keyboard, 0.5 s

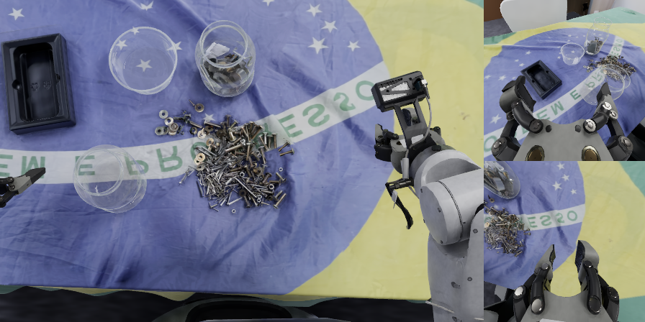R 237 887 218, -16 79 60, 96 -2 29, 38. L -352 862 185, 53 33 78, 84 -3 -55, 121. Camera 1050, 0 98 18, 100 0 0

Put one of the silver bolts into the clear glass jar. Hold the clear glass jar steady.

R> a103 f74 s17 k14 q3 l5 x1 L> d34 f69 s62 i10 e16 l7
